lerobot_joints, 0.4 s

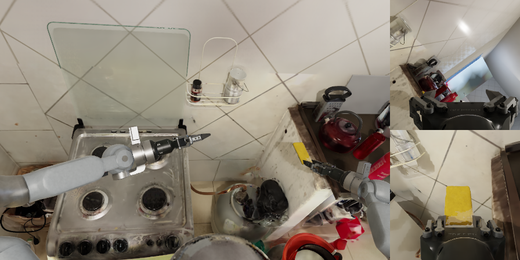R joints -65 14 20 65 72 -23 -44, 537 -584 47, 78 38 -51, 23 -91 -34, 53. L joints 152 40 -94 -103 -141 0 32, 500 -92 294, 27 -96 9, -58 -8 81, 101. Camera 1 58 957, 61 -13 -78, -9 -99 10
{"right_j1.pos": -65.4, "right_j2.pos": 14.4, "right_j3.pos": 20.5, "right_j4.pos": 65.3, "right_j5.pos": 72.5, "right_j6.pos": -23.1, "right_j7.pos": -44.3, "right_grip.pos": 52, "left_j1.pos": 151.9, "left_j2.pos": 40.2, "left_j3.pos": -94.4, "left_j4.pos": -103.4, "left_j5.pos": -140.8, "left_j6.pos": 0.2, "left_j7.pos": 32.1, "left_grip.pos": 99}

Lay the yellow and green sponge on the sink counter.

{"right_j1.pos": -77.3, "right_j2.pos": 10.2, "right_j3.pos": 34.1, "right_j4.pos": 55.3, "right_j5.pos": 60.4, "right_j6.pos": -21.3, "right_j7.pos": -42.7, "right_grip.pos": 12, "left_j1.pos": 151.9, "left_j2.pos": 40.2, "left_j3.pos": -94.4, "left_j4.pos": -103.4, "left_j5.pos": -140.8, "left_j6.pos": 0.2, "left_j7.pos": 32.1, "left_grip.pos": 100}
